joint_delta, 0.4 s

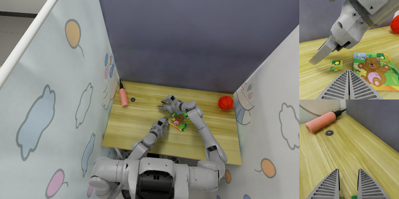R joints -51 -33 -25 -112 9 -62 43, 564 -29 45, 40 58 -71, 82 -57 0, 46. L joints 91 8 36 -138 0 59 12, 444 -79 55, 75 -38 -54, -45 -89 0, 0. Camera -85 33 1292, 48 2 -88, 8 -100 2

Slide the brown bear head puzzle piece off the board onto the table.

R439427570462524539539501
